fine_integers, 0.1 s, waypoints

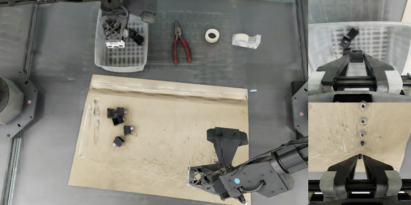R -190 -146 29, 0 2 -100, -7 -100 -2, 7. L 211 115 79, 1 -12 -99, -100 -1 -1, 25. Camera -168 -18 788, 24 5 -97, 4 -100 -4
-18952,-14610,2908,-31226,1117,-49,739,21135,11549,7881,21748,-21468,1439,2541

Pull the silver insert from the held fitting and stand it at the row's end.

-18708,-15027,1825,-31339,1139,-51,0,20805,12029,5779,21645,-21571,1219,36
